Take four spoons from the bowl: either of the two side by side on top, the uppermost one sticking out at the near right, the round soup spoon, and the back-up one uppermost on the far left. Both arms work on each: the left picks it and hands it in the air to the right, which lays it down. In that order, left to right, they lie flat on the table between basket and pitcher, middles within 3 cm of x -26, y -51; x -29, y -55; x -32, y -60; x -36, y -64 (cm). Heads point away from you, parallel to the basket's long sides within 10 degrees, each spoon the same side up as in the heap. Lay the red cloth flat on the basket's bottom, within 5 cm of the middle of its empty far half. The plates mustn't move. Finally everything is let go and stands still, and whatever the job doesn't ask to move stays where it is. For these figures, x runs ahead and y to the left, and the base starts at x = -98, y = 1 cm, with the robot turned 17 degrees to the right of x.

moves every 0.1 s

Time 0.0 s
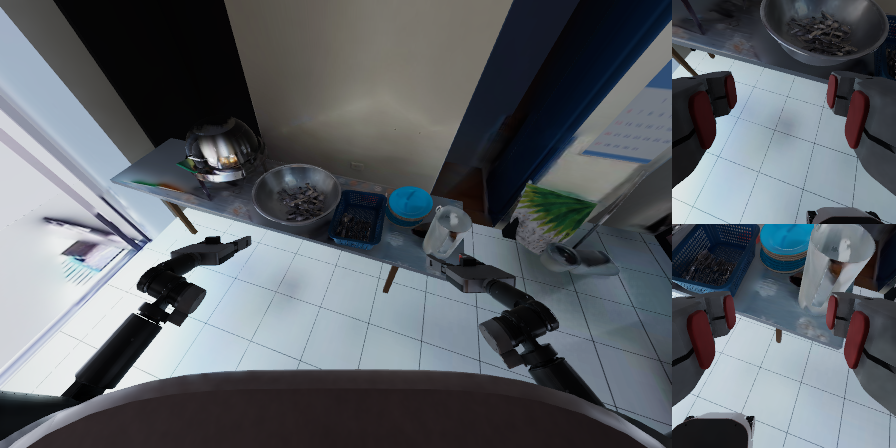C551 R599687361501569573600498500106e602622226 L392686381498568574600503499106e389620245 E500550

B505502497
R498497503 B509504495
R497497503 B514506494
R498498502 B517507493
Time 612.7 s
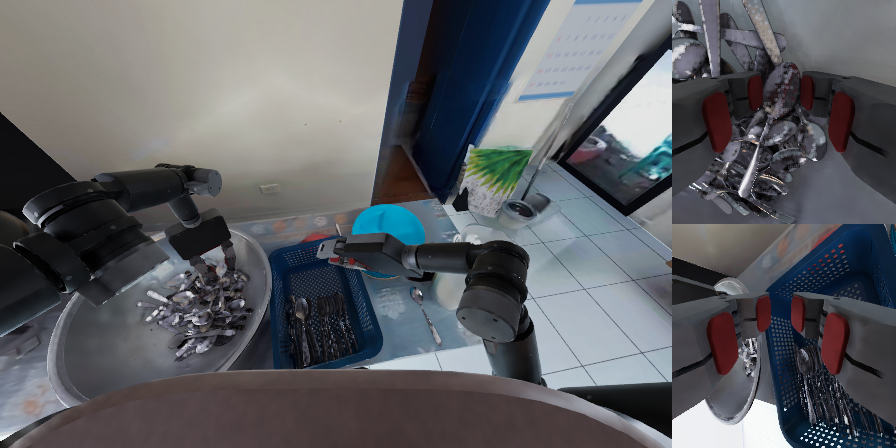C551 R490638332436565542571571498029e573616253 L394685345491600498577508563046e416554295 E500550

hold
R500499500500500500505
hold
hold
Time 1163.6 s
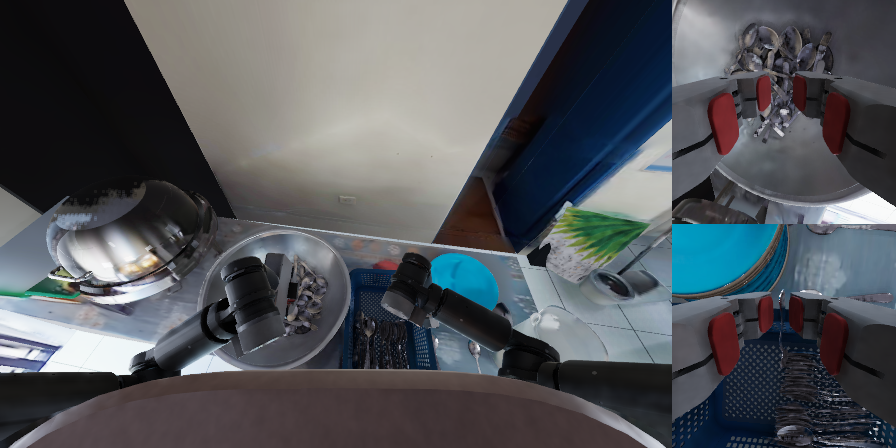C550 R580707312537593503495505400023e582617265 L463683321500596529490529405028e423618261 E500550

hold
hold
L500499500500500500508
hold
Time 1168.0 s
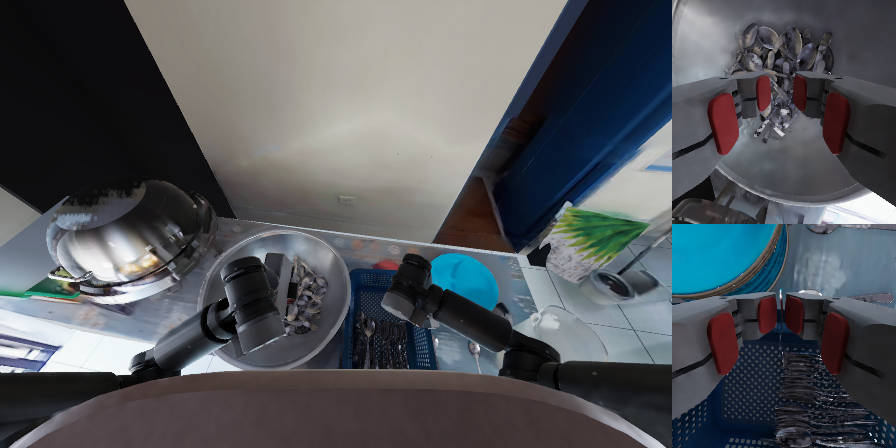C550 R580708312537593503495505400014e582618264 L463683321500596529490529405031e423618261 E500550

hold
R500502500500500500496
R500502500 L500500500500500500505
R501501500 L500500500500500500505
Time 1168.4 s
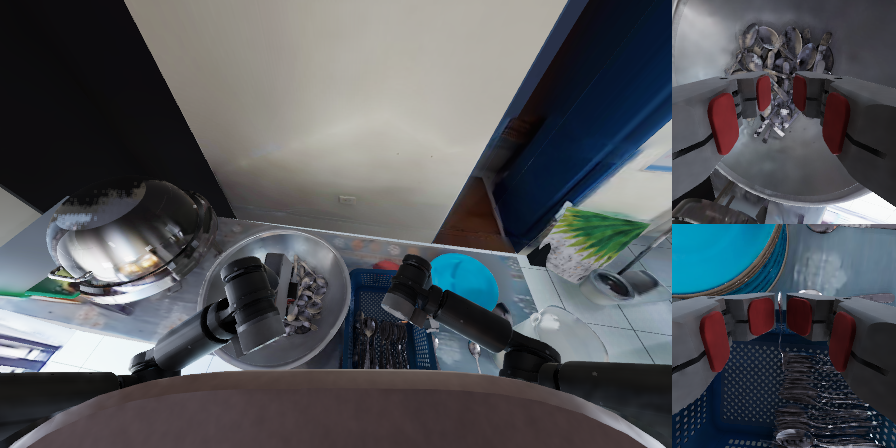C550 R580709312537593503495505400006e582618264 L463683321500596529490529405029e423618261 E500550

hold
hold
L500500500500500500508
hold
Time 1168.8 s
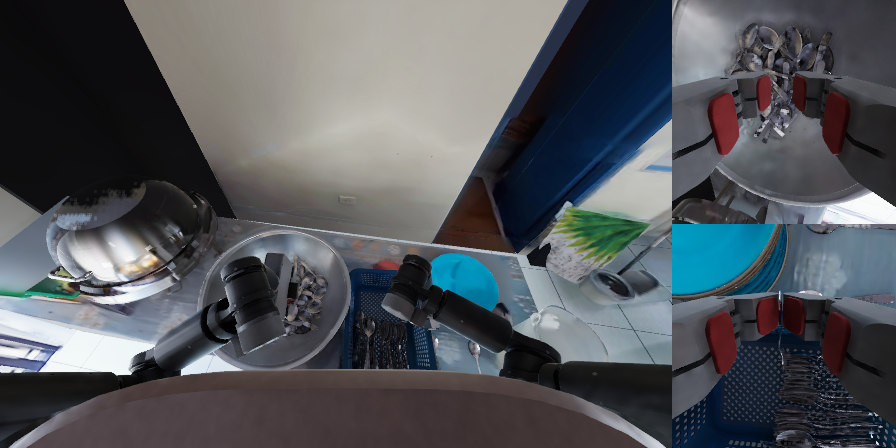C550 R580709312537593503495505400008e582618264 L463683321500596529490529405027e423618261 E500550

hold
L500500500500500500505
L500500500500500500505
hold
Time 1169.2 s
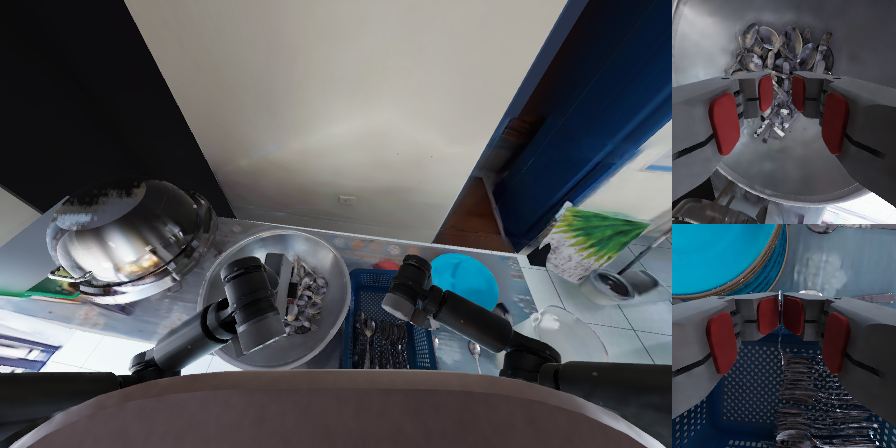C550 R580709312537593503495505400008e582618264 L463683321500596529490529405027e423618261 E500550

hold
L500500500500500500508
hold
hold
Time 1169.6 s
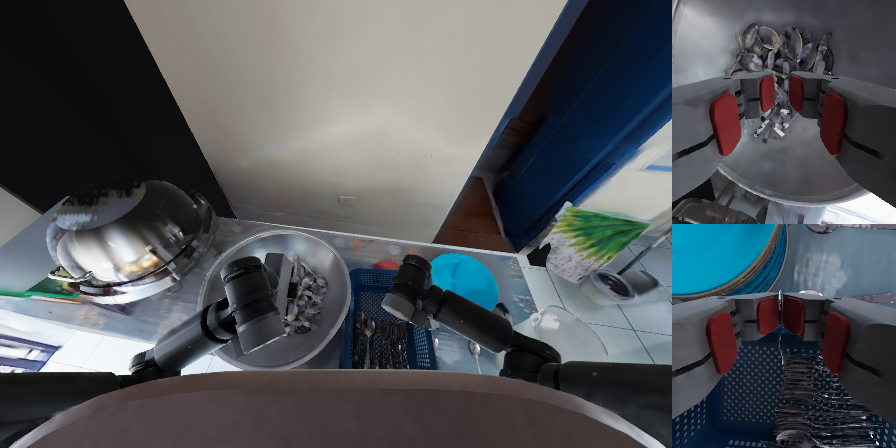C550 R580709312537593503495505400008e582618264 L463683321500596529490529405025e423618261 E500550

L500499500500500500505
L500499500500500500506
hold
hold
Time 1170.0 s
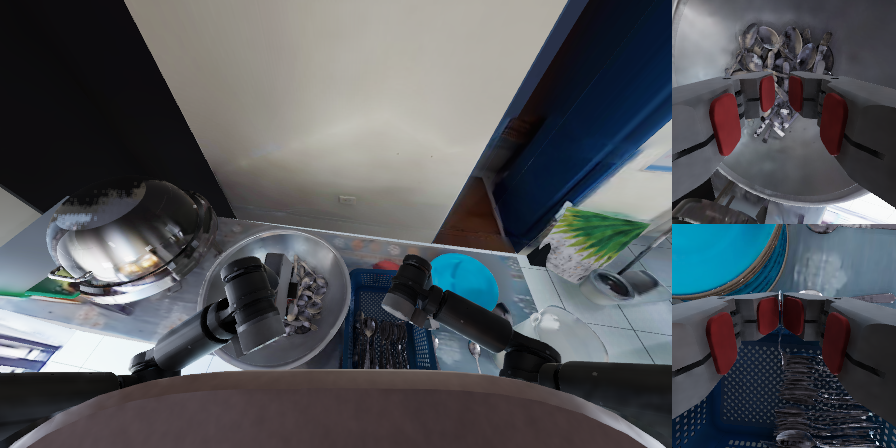C550 R580709312537593503495505400008e582618264 L463683321500596529490529405023e423618261 E500550

L500500500500500500507
hold
hold
L500500500500500500506
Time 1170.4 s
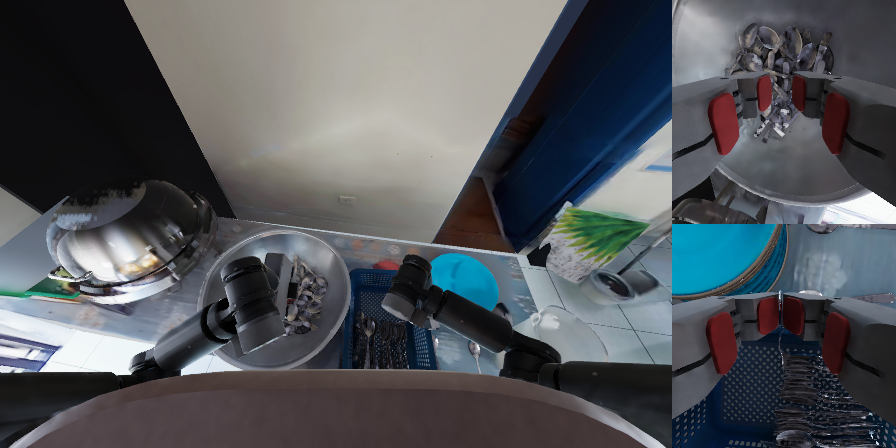C550 R580709312537593503495505400008e582618264 L463683321500596529490529405029e423618261 E500550

hold
hold
hold
L500500500500500500507
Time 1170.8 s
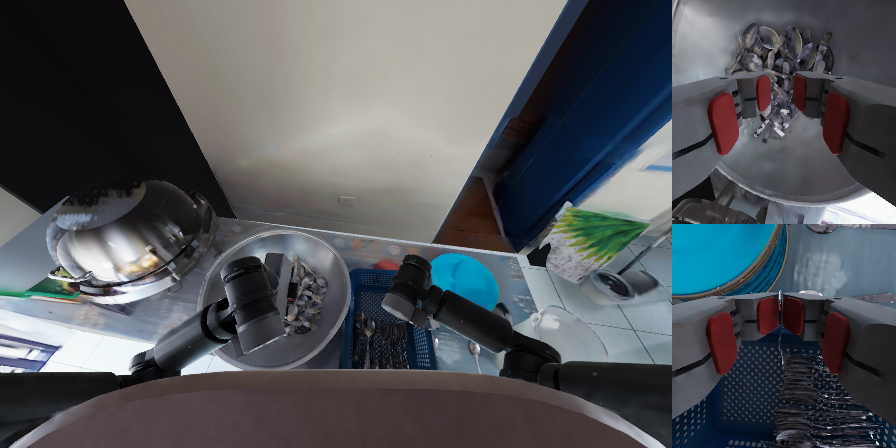C550 R580709312537593503495505400008e582618264 L463683321500596529490529405030e423618261 E500550

hold
hold
L500499500500500500507
hold
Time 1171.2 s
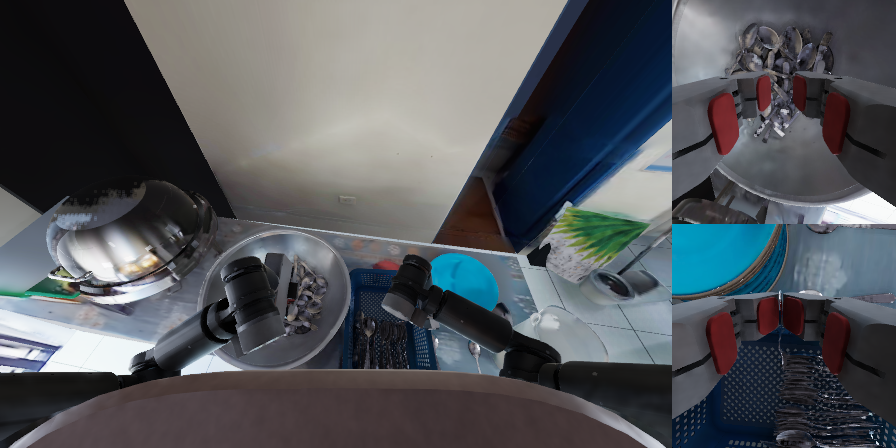C550 R580709312537593503495505400008e582618264 L463683321500596529490529405028e423618261 E500550

hold
hold
L500500500500500500507
hold
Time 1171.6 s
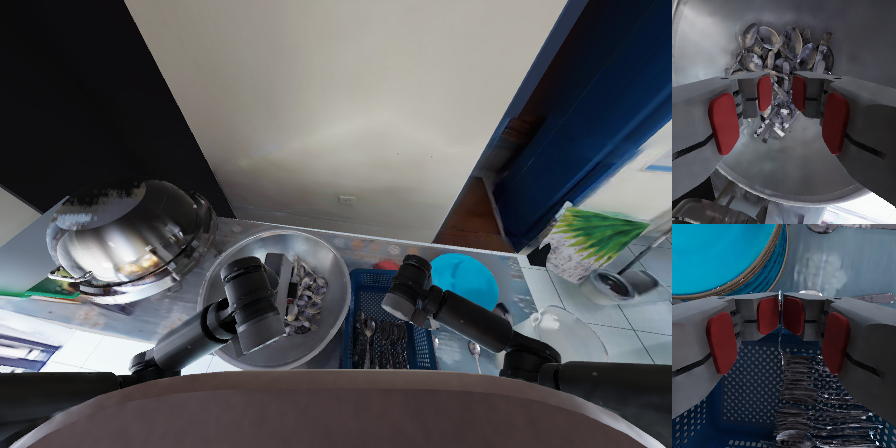C550 R580709312537593503495505400008e582618264 L463683321500596529490529405026e423618261 E500550

hold
L500500500500500500506
hold
hold
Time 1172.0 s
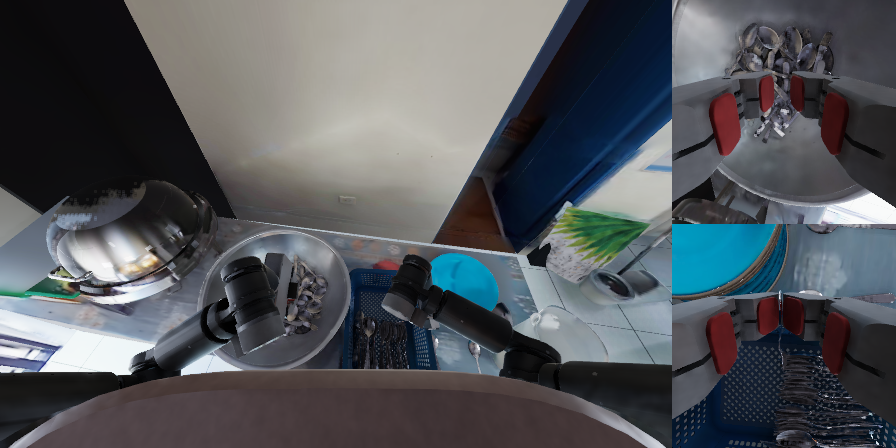C550 R580709312537593503495505400008e582618264 L463683321500596529490529405025e423618261 E500550

hold
L500500500500500500507
hold
hold
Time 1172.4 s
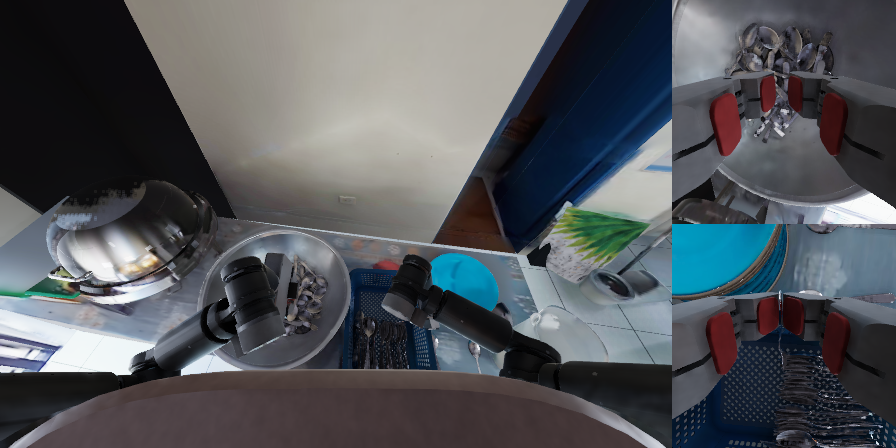C550 R580709312537593503495505400008e582618264 L463683321500596529490529405022e423618261 E500550

L500499500500500500505
hold
hold
hold
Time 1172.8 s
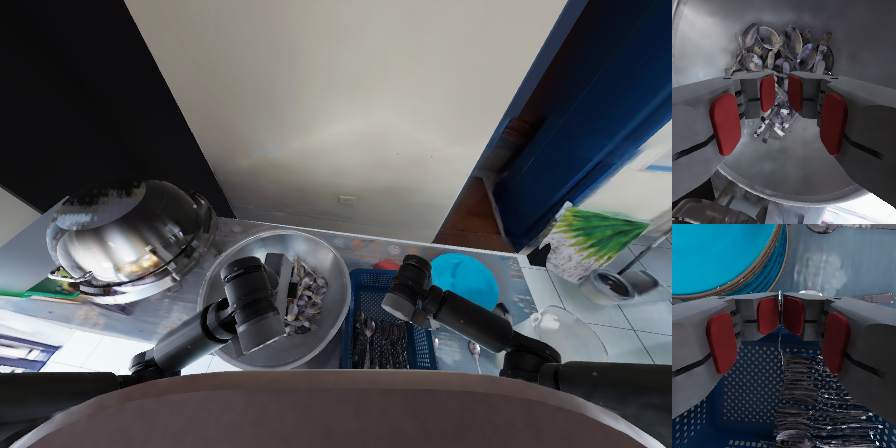C550 R580709312537593503495505400008e582618264 L463683321500596529490529405022e423618261 E500550

L500500500500500500507
hold
hold
L500500500500500500505
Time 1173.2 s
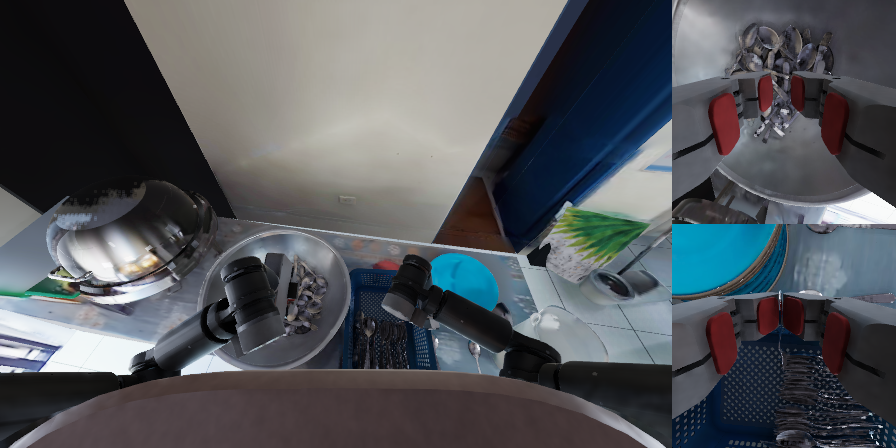C550 R580709312537593503495505400008e582618264 L463683321500596529490529405026e423618261 E500550

L500500500500500500505
hold
hold
L500500500500500500506
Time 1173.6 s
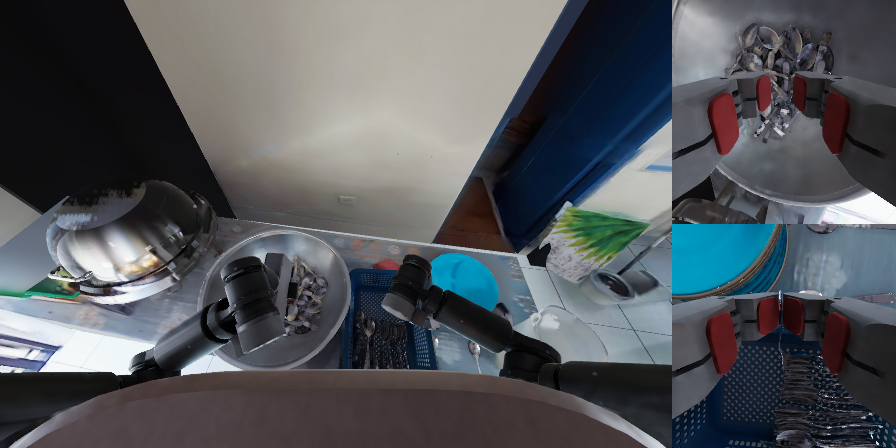C550 R580709312537593503495505400008e582618264 L463683321500596529490529405031e423618261 E500550

hold
hold
hold
L500500500500500500506
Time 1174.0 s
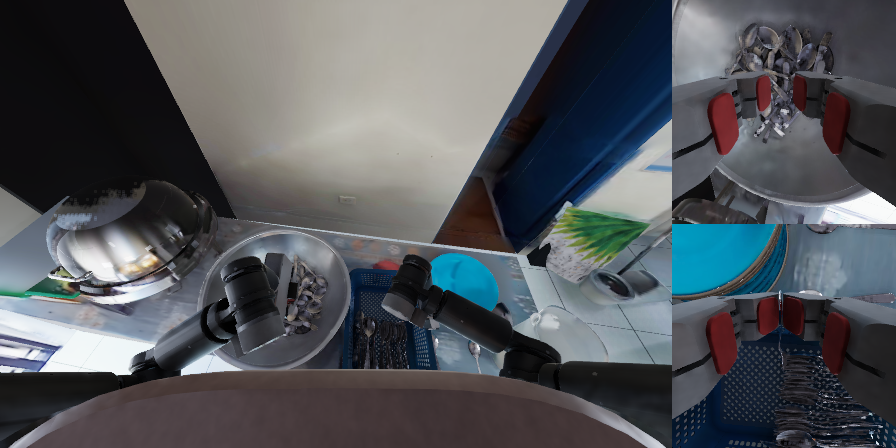C550 R580709312537593503495505400008e582618264 L463683321500596529490529405032e423618261 E500550

hold
hold
L500499500500500500506
hold
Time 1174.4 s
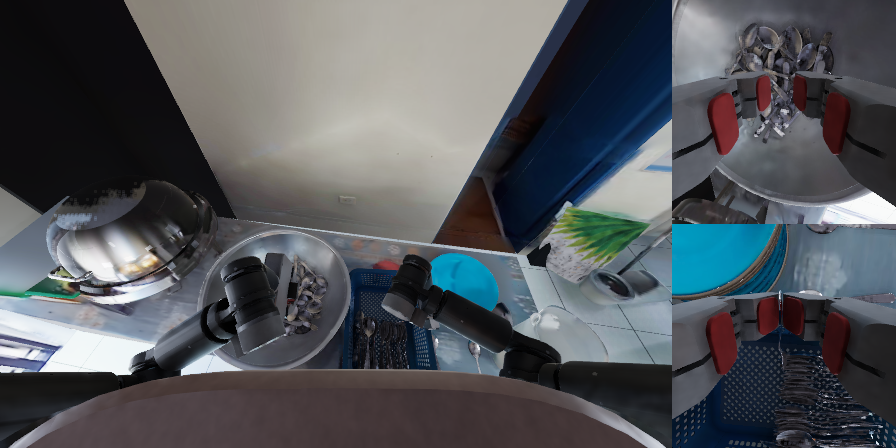C550 R580709312537593503495505400008e582618264 L463683321500596529490529405029e423618261 E500550

hold
hold
L500500500500500500507
hold
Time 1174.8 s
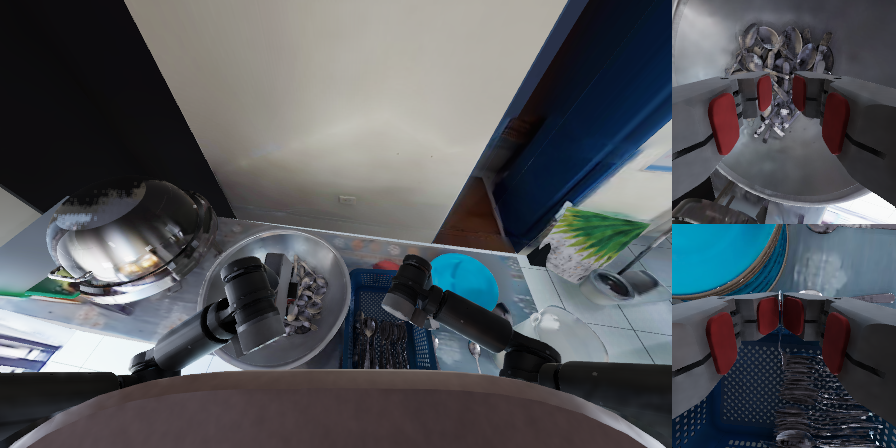C550 R580709312537593503495505400008e582618264 L463683321500596529490529405026e423618261 E500550

hold
L500500500500500500506
L500500500500500500505
hold
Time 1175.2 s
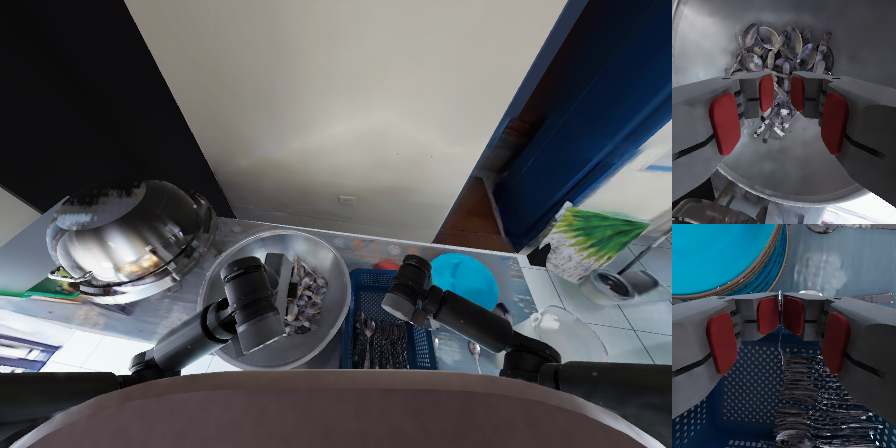C550 R580709312537593503495505400008e582618264 L463683321500596529490529405024e423618261 E500550

hold
L500499500500500500507
hold
hold
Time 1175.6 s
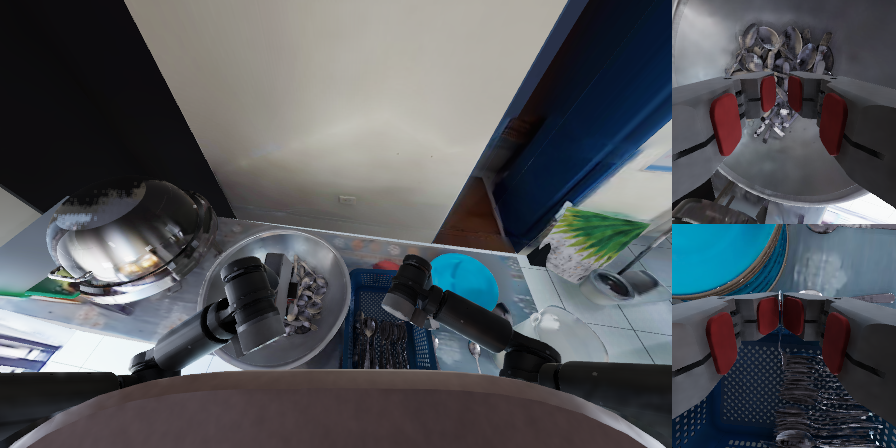C550 R580709312537593503495505400008e582618264 L463683321500596529490529405026e423618261 E500550

L500500500500500500506
hold
hold
L500500500500500500505
